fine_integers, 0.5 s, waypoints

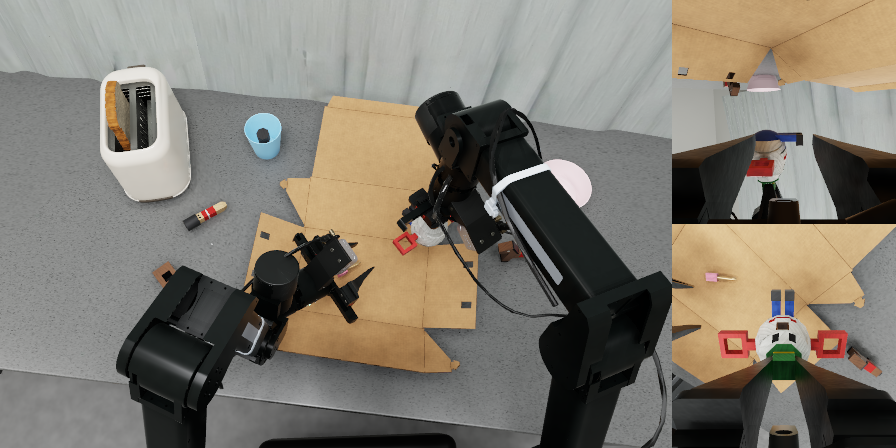R 392 -116 227, 4 2 -100, 55 -83 0, 18. L 349 -1 136, 51 -80 -32, 85 53 4, 49. Camera 60 52 956, 40 -2 -92, -2 -100 1
39166,-11623,22710,-29952,-9070,-686,1777,34869,-96,13604,9710,16892,-6395,4922

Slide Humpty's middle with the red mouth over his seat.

39170,-11635,22706,-29959,-9072,-687,0,33676,-4026,18317,8380,15221,-7177,4970
